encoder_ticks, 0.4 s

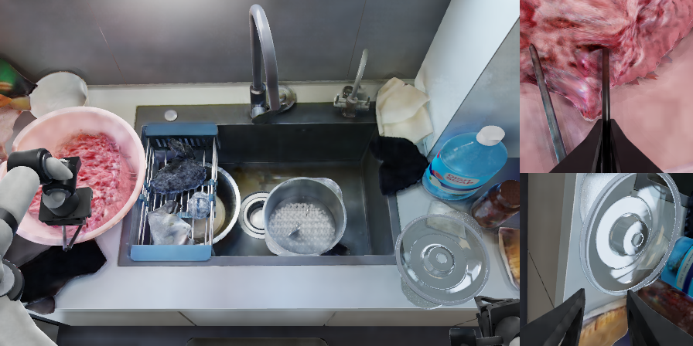R joints -65 123 -96 -109 -28 -29 -1, 194 -455 323, 56 13 -82, 79 19 58, 33. L joints -92 46 -110 -62 123 61 3, 370 376 305, -6 -1 -100, 12 -99 0, 6. Camera 46 -44 1287, 41 3 -91, 2 -100 -2
1310,3445,959,807,1732,1721,2041,33,1002,2574,794,1345,3450,2744,2080,6

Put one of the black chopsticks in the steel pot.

1310,3445,959,807,1732,1721,2041,34,948,2533,849,1418,3445,2870,2075,0
